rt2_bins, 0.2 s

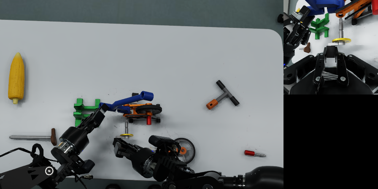R 302 46 61, 48 63 -61, 2 -70 -71, 22. L 404 100 100, 78 -51 -35, -2 54 -84, 23. Camera 158 -27 1044, 30 0 -95, 1 -100 0

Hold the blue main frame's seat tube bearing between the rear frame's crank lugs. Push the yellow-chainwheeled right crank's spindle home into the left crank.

0 128 128 128 128 128 128 233 128 128 128 128 128 128 233
